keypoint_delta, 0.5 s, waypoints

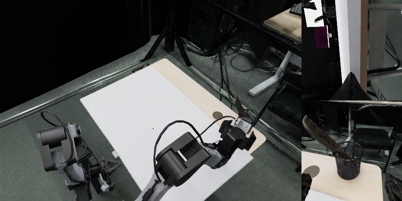R 391 801 543, 61 25 75, 78 0 -63, 93. L -143 935 443, 88 19 44, -18 98 -7, 0. Camera 953, 0 75 66, 100 0 0

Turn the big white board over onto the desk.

R499500500497502503503501496 L519499508503492498502492497
